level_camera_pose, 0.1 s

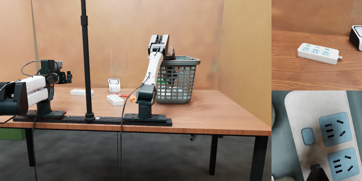R 255 303 1443, 23 92 31, 95 -15 -26, 0. L -431 204 1238, 7 10 99, 99 -8 -6, 97. Camera 381, 0 22 97, 100 0 0
R564576611523592531595485474000 L392551559507510599599492494097

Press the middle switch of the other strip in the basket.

R564575611523592532595485474000
